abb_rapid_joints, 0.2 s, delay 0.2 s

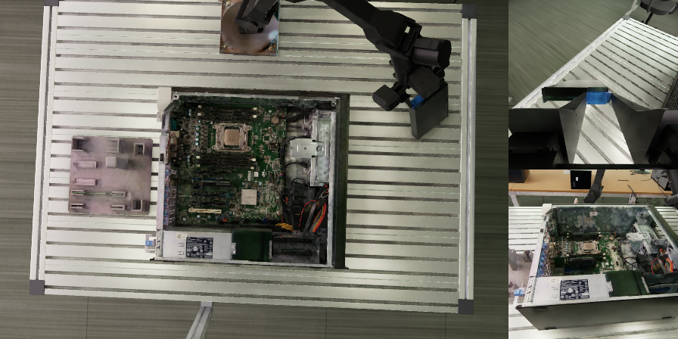R joints 63 102 76 -25 19 22, 262 389 145, 56 38 -74, 56 -83 0, 34. Camera 467 -20 1399, -5 0 -100, 6 100 0
MoveAbsJ [62.9,102.2,76.1,-25.2,18.9,22.0], vmax, fine, tool0;
g_MoveTo 34.1;

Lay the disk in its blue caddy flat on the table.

MoveAbsJ [62.8,102.0,75.8,-25.4,18.7,22.1], vmax, fine, tool0;
g_MoveTo 28.8;
